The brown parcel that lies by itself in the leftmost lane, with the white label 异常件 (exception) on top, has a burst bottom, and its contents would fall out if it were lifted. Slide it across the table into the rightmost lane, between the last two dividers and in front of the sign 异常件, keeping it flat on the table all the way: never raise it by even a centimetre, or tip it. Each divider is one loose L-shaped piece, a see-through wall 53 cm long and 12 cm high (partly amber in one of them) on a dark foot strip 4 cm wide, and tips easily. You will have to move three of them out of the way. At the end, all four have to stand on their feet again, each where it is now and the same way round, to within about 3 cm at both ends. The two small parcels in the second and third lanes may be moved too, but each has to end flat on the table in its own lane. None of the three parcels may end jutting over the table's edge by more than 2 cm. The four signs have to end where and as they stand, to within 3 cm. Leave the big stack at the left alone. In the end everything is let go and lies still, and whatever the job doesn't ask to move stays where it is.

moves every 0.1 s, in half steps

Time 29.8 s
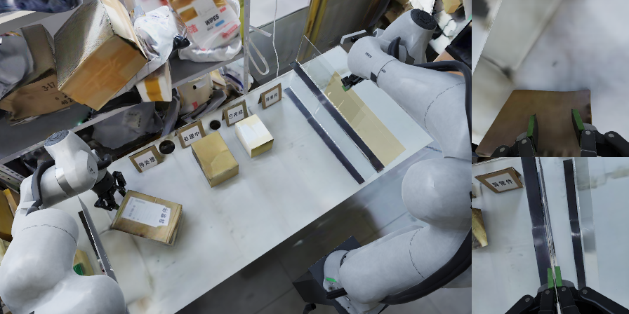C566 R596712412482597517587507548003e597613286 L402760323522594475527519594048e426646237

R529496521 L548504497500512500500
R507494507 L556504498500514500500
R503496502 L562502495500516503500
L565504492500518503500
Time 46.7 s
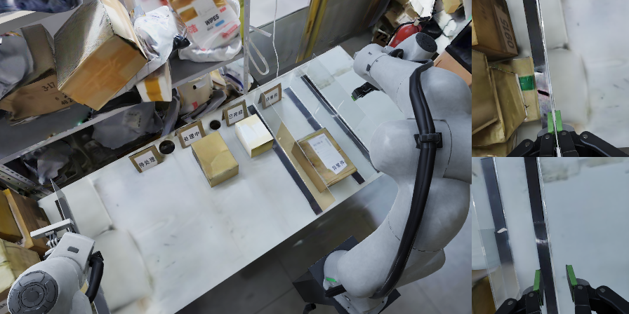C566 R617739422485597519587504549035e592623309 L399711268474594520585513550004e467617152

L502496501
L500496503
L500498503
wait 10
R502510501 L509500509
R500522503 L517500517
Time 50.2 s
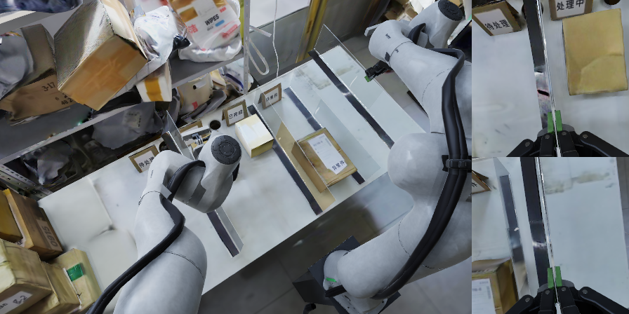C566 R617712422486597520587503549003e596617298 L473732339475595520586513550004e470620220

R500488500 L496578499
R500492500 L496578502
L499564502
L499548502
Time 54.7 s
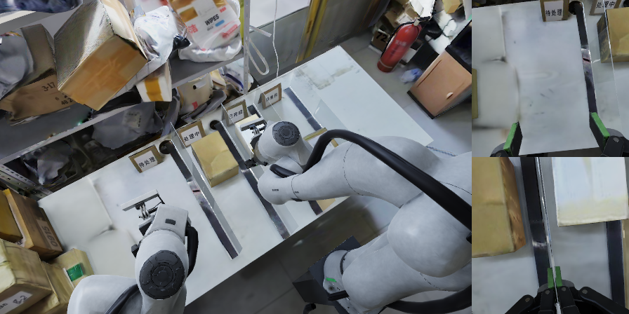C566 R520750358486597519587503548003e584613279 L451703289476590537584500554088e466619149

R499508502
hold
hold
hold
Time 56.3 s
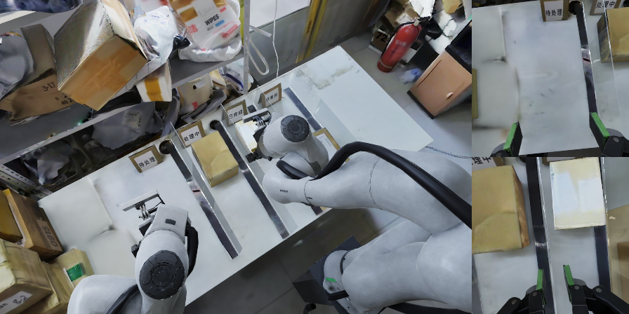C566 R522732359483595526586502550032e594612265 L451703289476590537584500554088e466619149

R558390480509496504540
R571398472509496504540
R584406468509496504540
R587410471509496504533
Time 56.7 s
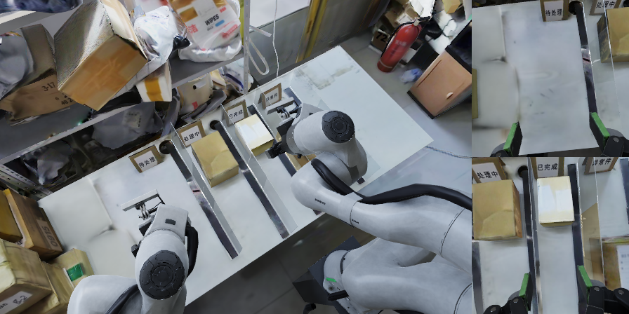C566 R537710355479592533585501553066e613618240 L451703289476590537584500554088e466619149

R576426473508496503525
R559440475505496503516
R538464485503496502508
R524476490
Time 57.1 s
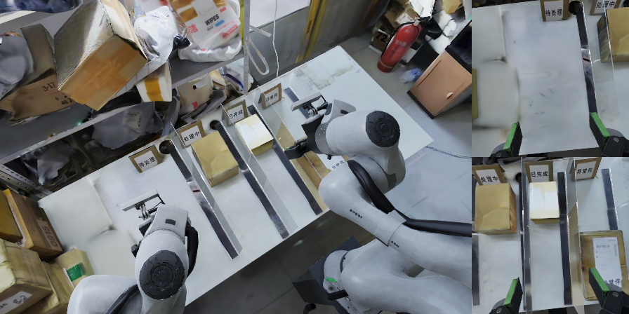C566 R548698352477590537584500554087e623629225 L451703289476590537584500554088e466619149

R509494494
R502500497
hold
hold
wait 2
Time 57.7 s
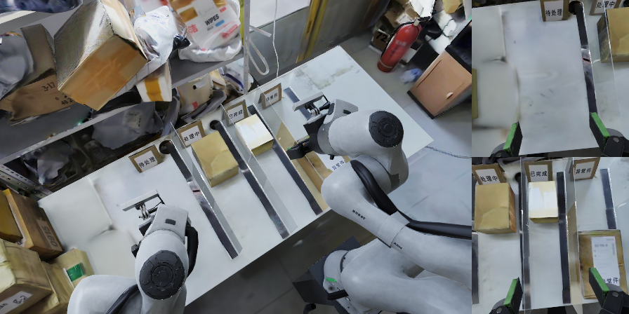C566 R548698351477590537584500554087e624629224 L451703289476590537584500554088e466619149

hold
hold
hold
hold
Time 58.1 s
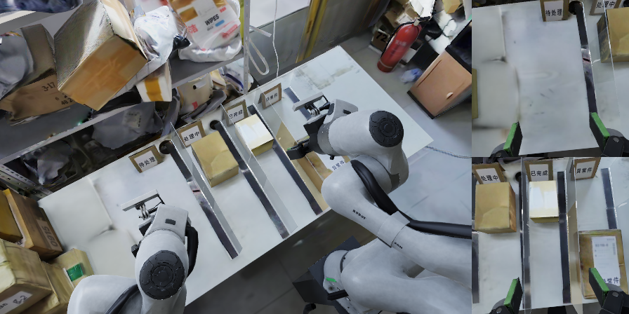C566 R548698351476590536584500555087e624630224 L451703289476590537584500554088e466619149

hold
hold
hold
hold
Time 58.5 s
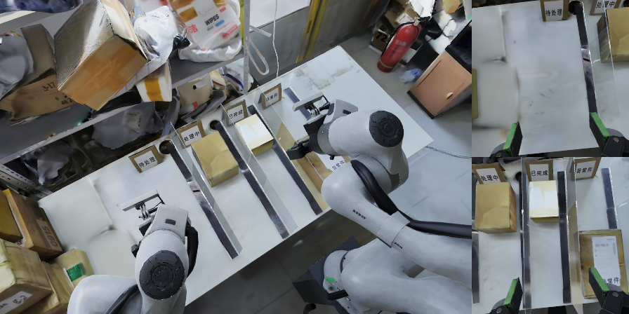C566 R548698351476590536584500555087e624630224 L451703289476590537584500554088e466619149

done
